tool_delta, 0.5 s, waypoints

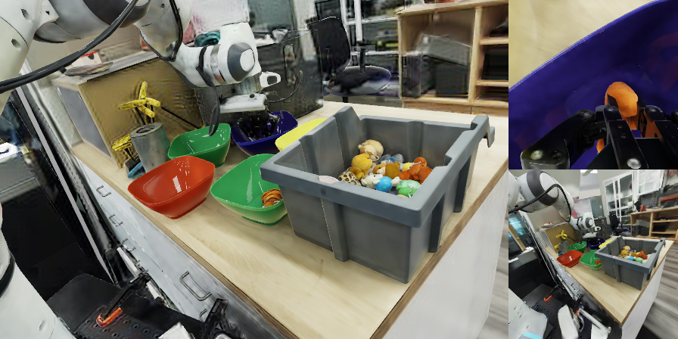R -66 398 893, 0 100 1, -92 0 38, 19. Camera 434, -11 47 88, 97 23 0

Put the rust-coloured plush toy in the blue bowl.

R489502507500498501481
